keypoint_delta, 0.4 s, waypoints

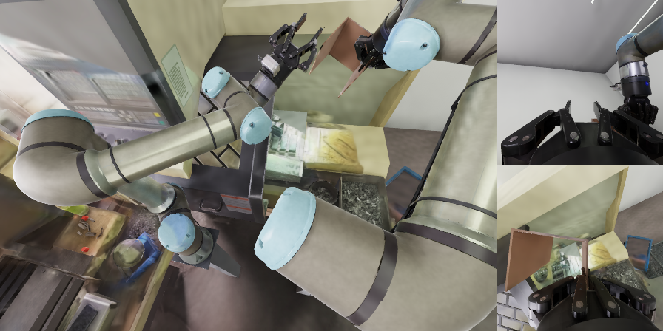R 313 367 584, -1 86 50, 82 30 -49, 4. L 141 248 605, 70 -55 45, 69 38 -61, 52. Camera 997, -9 82 56, 99 11 0

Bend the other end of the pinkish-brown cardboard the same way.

R602609603510521464493517458 L500500500497498502504501497
